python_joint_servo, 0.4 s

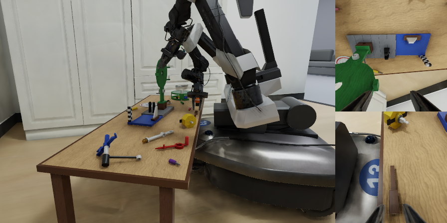R joints 44 127 -22 -49 10 -48, 163 -72 332, -1 51 -86, 100 0 -1, 26. L joints -58 108 -81 27 38 142, 325 50 553, 54 -5 -84, 9 100 0, 53. Camera 76 1048 600, 21 -95 -25, -98 -21 0
right.servo_j([0.767, 2.223, -0.385, -0.854, 0.170, -0.839])
right.gripper.move(0.026)
left.servo_j([-1.011, 1.885, -1.420, 0.475, 0.671, 2.475])
left.gripper.move(0.053)

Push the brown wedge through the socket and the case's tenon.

right.servo_j([0.787, 2.284, -0.425, -0.876, 0.160, -0.822])
